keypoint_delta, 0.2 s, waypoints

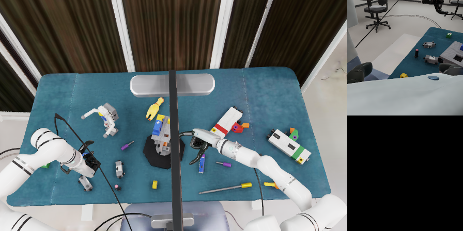R 35 1012 413, -83 29 -47, -49 -2 87, 100, tips -15 71 142, -23 158 148, -24 69 86, -40 74 74, -55 78 62. L -314 982 416, 20 41 89, -15 91 -39, 49, tips -11 88 129, 3 131 152, 10 72 83, 28 75 80, 45 79 71. Camera 1238, -1 87 49, 100 1 0

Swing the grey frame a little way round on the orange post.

R485508495503499494496499504t500500500i500500500 L500500500499505498501495502t500501499i500500500
